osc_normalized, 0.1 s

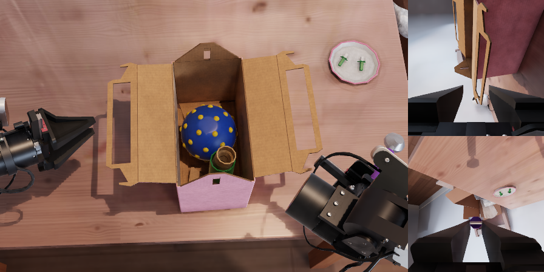R 216 -243 181, 62 -46 -64, 67 73 12, 16. L 310 198 189, 42 -88 -24, -5 24 -97, 37. Camera -2 29 885, 39 -2 -92, -4 -100 0

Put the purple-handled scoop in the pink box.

[0.004, 0.035, 0.086, 0.026, 0.012, 0.003, 1.00, 0.001, 0.001, -0.017, -0.011, -0.005, 0.007, 0.18]
